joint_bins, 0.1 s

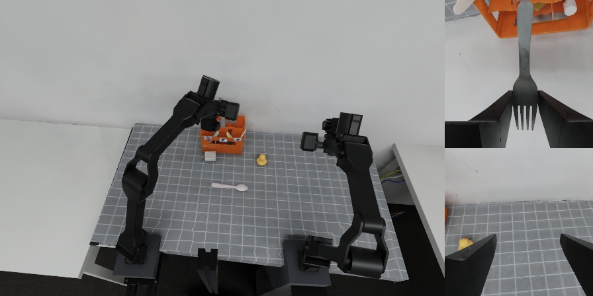R joints -7 72 69 -42 0 -2, 354 -348 277, 70 -8 -71, -10 -99 2, 66. L joints -30 117 119 -40 -4 168, 501 26 286, 71 -34 -62, 34 93 -12, 22. Camera -162 3 959, 57 1 -82, 4 -100 2

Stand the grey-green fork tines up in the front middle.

119 123 110 141 128 128 195 128 127 127 128 129 125 46
